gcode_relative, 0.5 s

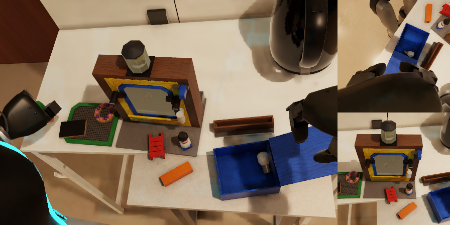R 253 -268 188, -25 26 -93, 75 66 -2, 26, tips -30 66 127, -26 99 122, -56 44 54. L 313 321 71, 57 39 -72, 57 -82 0, 25, tips 7 69 130, 3 101 134, 43 41 59. Camera 22 -196 708, 44 27 -86, 21 -96 -20

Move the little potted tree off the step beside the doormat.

T1 G91 G1 X0.0 Y0.0 Z0.0 A0.0 B0.0 C0.0 S33.7
T2 G91 G1 X1.9 Y16.4 Z-10.2 A-0.2 B-0.1 C1.0 S0.0
